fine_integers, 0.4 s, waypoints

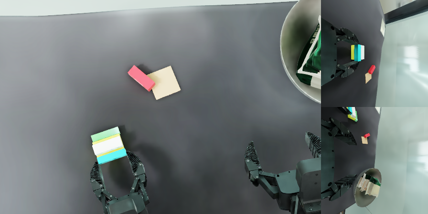R 268 -235 210, 81 9 -58, 13 -99 2, 105. L 249 109 51, 87 25 -42, 28 -96 1, 67. Camera 153 6 1215, 18 -1 -98, -5 -100 0
26838,-23486,20998,-27532,-1904,-14227,10520,24863,10892,5083,-25102,-3636,-16039,6655

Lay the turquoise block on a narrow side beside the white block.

26838,-23486,20998,-27532,-1904,-14227,10520,25300,11200,4228,-25073,-3662,-15985,5612
